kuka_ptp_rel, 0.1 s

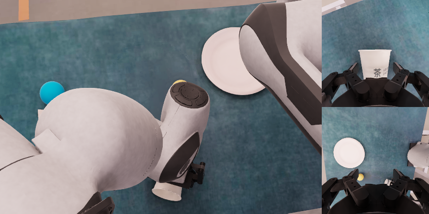R joints 1 -40 1 -154 0 112 46, 319 -246 293, -5 -2 -100, -100 0 5, 85. L joints -45 9 -8 -154 -12 147 118, 191 -27 24, -26 13 -96, 42 91 0, 85. Camera 23 21 983, 35 -5 -94, -15 -99 0

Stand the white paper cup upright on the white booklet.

L: PTP_REL {A1 0.02, A2 0.00, A3 -0.09, A4 0.00, A5 -0.23, A6 0.07, A7 0.13}
L: GRIP(83.0)
